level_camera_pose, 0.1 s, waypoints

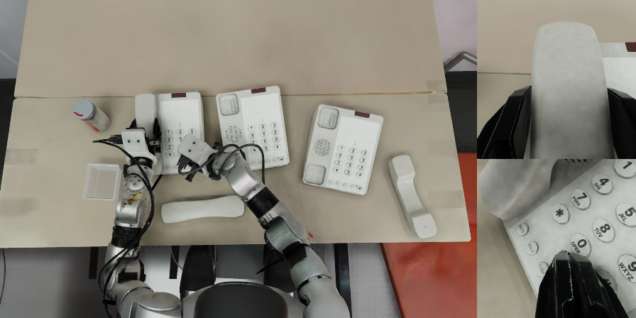R -134 828 191, -73 63 27, 43 12 90, 0. L -228 785 274, -4 27 96, 100 1 4, 46. Camera 863, 0 97 22, 100 0 0
R466707298427563527543512590000 L443696318496527596600501504046

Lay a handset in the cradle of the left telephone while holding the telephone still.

R467708297429566525544513589000 L443698317495527596600500505070
